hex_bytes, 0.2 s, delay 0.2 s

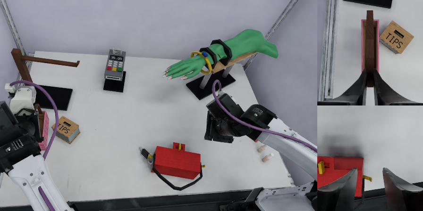R 325 694 394, 5 87 50, 100 -2 -7, 40. L -261 663 352, -16 59 79, 98 2 18, 10. Camera 859, 15 80 58, 98 -18 0

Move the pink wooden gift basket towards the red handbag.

8379538628108647D796983A8B880D72781689DFFF
